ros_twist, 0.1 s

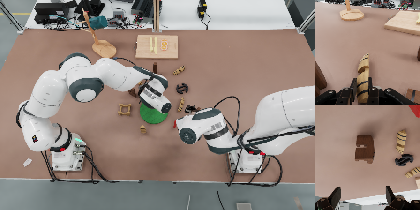R 147 -249 204, 63 -34 -70, 48 87 1, 82. L 402 95 22, 71 44 -54, 52 -85 -1, 24. Camera -281 -27 1123, 44 2 -90, 2 -100 -1

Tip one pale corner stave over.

right_twist: {linear: {x: 0.000, y: 0.000, z: 0.000}, angular: {x: 0.00, y: 0.00, z: 0.00}}
right_gripper: {position: 0.082}
left_twist: {linear: {x: 0.000, y: 0.000, z: 0.000}, angular: {x: 0.00, y: 0.00, z: 0.00}}
left_gripper: {position: 0.000}
